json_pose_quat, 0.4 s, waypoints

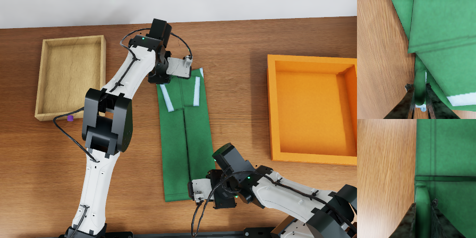R 129 -49 22, -6 56 -83, 100 9 -1, 12. L 527 57 22, 23 -15 -96, -96 9 -25, 12. Camera 15 10 903, 37 1 -93, -3 -100 -2
{"right": {"position": [0.129, -0.049, 0.022], "rotation": [0.219, -0.647, -0.705, -0.193], "gripper": 0.012}, "left": {"position": [0.527, 0.057, 0.022], "rotation": [0.036, -0.660, 0.738, -0.134], "gripper": 0.012}}

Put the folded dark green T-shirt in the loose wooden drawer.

{"right": {"position": [0.160, -0.039, 0.078], "rotation": [0.154, -0.637, -0.706, -0.268], "gripper": 0.000}, "left": {"position": [0.522, 0.066, 0.073], "rotation": [0.110, -0.644, 0.740, -0.161], "gripper": 0.000}}
